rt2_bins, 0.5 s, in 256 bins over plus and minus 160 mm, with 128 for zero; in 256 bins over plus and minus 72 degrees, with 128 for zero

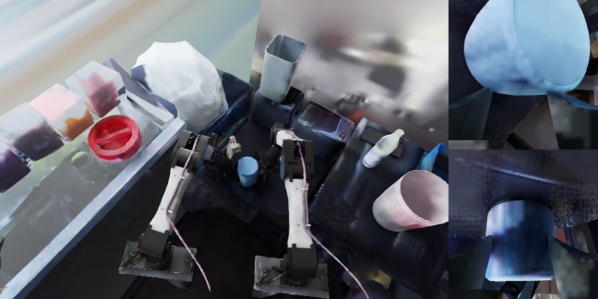R 462 -105 65, -9 22 -97, -95 -33 2, 74. L 424 -9 43, 2 -86 -51, -77 -35 54, 73. Camera -124 14 1181, 51 3 -86, 11 -99 2

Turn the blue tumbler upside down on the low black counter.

0 179 117 136 137 99 117 42 179 112 129 146 80 113 41
